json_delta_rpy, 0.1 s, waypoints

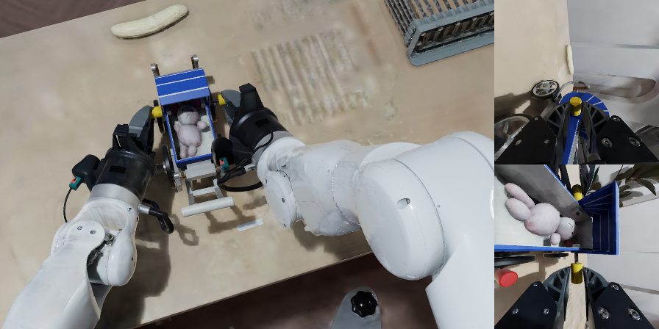R 624 -68 110, 84 24 -48, 50 -3 87, 17. L 626 64 110, 87 -44 -23, 26 -1 97, 17. Camera 175 26 1003, 35 -9 -93, -26 -97 0

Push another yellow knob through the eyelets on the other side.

{"right": {"position": {"x": -0.1, "y": 1.2, "z": 0.3}, "rotation": {"roll": 0.3, "pitch": -0.1, "yaw": 0.2}, "grip": 0.01}, "left": {"position": {"x": -0.5, "y": -1.3, "z": 0.0}, "rotation": {"roll": -0.1, "pitch": 0.0, "yaw": 0.1}, "grip": 0.02}}
